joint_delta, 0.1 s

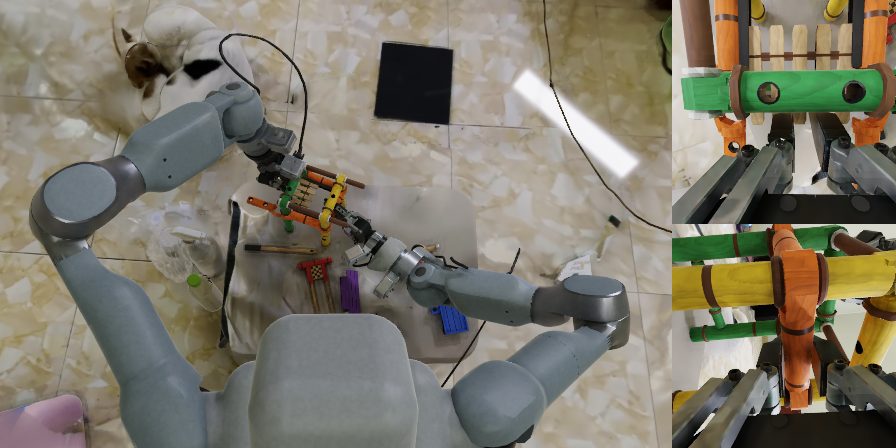R joints -10 40 -77 99 -27 -12 42, 484 5 125, 66 75 7, -3 -7 100, 20. L joints -46 -60 98 -78 -43 9 63, 519 100 134, -9 -23 -97, -92 38 0, 14. Camera -4 -2 1285, 35 -1 -94, -1 -100 0

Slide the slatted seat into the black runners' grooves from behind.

R500500500500500500500489 L511512495518488465510499
